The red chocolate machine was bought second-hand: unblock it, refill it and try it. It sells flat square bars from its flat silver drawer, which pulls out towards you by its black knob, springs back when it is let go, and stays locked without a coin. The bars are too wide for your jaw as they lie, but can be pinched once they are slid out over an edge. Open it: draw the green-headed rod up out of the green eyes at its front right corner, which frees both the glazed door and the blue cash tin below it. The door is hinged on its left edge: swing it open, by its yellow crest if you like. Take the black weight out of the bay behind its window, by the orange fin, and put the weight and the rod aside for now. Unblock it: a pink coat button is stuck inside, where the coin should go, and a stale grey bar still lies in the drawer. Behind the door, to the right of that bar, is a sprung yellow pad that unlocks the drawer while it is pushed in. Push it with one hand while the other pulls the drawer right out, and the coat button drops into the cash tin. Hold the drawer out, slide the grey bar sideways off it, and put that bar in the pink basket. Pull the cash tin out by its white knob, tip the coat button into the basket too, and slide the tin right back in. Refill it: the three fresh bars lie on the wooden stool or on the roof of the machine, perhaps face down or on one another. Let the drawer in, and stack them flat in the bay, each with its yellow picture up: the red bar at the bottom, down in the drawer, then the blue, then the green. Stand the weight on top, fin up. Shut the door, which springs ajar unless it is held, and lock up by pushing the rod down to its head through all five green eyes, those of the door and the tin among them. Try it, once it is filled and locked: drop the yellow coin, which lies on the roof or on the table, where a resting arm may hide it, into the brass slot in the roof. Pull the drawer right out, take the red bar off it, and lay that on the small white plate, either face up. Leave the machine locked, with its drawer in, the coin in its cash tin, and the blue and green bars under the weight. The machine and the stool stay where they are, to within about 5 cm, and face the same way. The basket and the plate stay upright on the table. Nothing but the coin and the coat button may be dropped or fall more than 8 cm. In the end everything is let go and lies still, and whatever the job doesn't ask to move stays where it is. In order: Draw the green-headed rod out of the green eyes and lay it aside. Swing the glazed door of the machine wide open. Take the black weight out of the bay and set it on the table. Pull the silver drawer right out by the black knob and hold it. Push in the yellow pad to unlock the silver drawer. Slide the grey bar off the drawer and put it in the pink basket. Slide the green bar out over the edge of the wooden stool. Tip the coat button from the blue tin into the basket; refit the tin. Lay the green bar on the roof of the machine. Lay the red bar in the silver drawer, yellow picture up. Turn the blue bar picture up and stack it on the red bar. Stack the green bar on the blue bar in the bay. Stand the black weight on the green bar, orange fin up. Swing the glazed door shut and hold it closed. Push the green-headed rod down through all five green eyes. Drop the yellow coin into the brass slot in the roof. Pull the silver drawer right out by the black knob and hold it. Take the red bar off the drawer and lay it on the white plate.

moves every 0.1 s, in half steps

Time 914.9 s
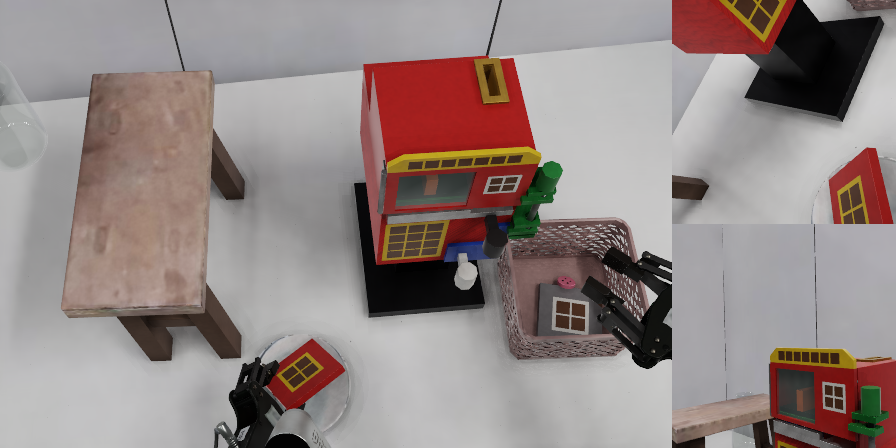C562 R554647318424504565565500576029e623605228 L487693307516566574552558437043e454617202

hold
hold
L503508494
L503516488
L500520482
